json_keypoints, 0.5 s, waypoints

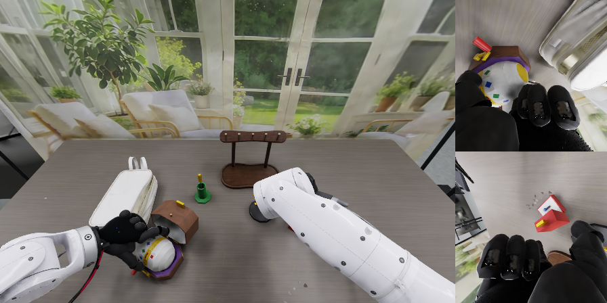R 483 -217 95, -20 -16 -97, -81 58 7, 76, tips -48 -106 209, -34 -199 206, -10 -118 108, 4 -116 107, 15 -113 96. L 380 218 52, -14 -25 -96, 89 -46 -1, 72, tips -47 113 200, -26 196 196, -8 128 111, 4 125 96, 20 119 86. Camera 167 -8 616, 73 1 -68, 2 -100 0
{"right": {"points": [507.4, -198.1, 211.4, 522.2, -245.1, 92.1, 444.8, -189.5, 98.8], "thumb": [-47.6, -105.6, 208.9], "index": [-34.2, -199.1, 206.4], "middle": [-9.7, -117.7, 108.2], "ring": [4.2, -115.5, 106.5], "little": [15.1, -112.8, 96.3]}, "left": {"points": [396.6, 248.8, 167.2, 420.8, 197.2, 52.0, 338.8, 239.5, 52.7], "thumb": [-47.1, 112.6, 200.2], "index": [-26.0, 195.9, 196.2], "middle": [-8.0, 128.3, 110.9], "ring": [4.4, 124.9, 96.4], "little": [20.2, 118.7, 86.2]}}

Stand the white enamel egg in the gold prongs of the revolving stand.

{"right": {"points": [495.4, -227.0, 244.8, 536.5, -248.4, 120.5, 437.9, -193.7, 130.0], "thumb": [-59.5, -95.9, 206.5], "index": [-47.3, -211.7, 203.0]}, "left": {"points": [370.3, 236.7, 224.1, 385.8, 199.2, 108.4, 343.5, 225.3, 105.0], "thumb": [-47.3, 113.0, 200.1]}}
